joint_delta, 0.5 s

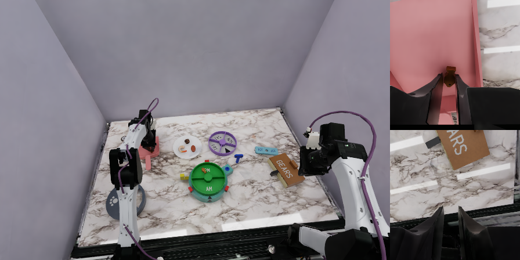R joints -20 67 70 -68 -4 -9, 220 -372 204, 41 -8 -91, -18 -98 0, 20. L joints -3 143 126 -53 0 -1, 531 275 22, 33 -2 -94, -5 -100 0, 16. Camera -100 73 882, 65 -4 -76, -9 -100 -2

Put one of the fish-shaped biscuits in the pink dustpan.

R500500500500500500501 L500500509495499496512
